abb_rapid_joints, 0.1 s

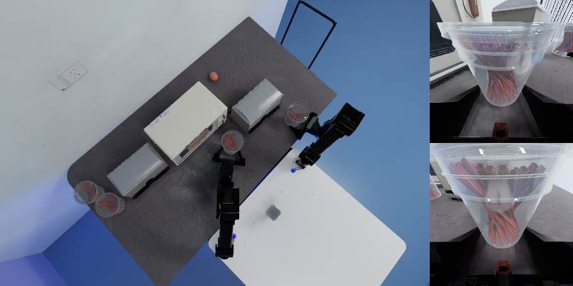R joints -86 104 22 -16 -74 -100, 174 -450 15, 94 11 -31, 12 -99 0, 85. L joints -49 124 44 63 8 3, 316 -83 23, 53 -79 -32, -83 -55 -1, 86. Camera 154 203 1314, 18 -19 -96, -72 -69 0
T_ROB_R: MoveAbsJ [-85.7,104.2,22.1,-15.9,-73.7,-99.6], vmax, fine, tool0;
T_ROB_R: g_MoveTo 85.2;
T_ROB_L: MoveAbsJ [-48.9,124.3,44.4,63.4,7.9,3.2], vmax, fine, tool0;
T_ROB_L: g_MoveTo 85.9;

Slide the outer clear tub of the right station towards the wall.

T_ROB_R: MoveAbsJ [-84.3,104.8,22.1,-10.7,-73.8,-95.0], vmax, fine, tool0;
T_ROB_R: g_MoveTo 78.0;
T_ROB_L: MoveAbsJ [-49.8,124.2,44.4,62.4,7.3,3.0], vmax, fine, tool0;
T_ROB_L: g_MoveTo 78.3;
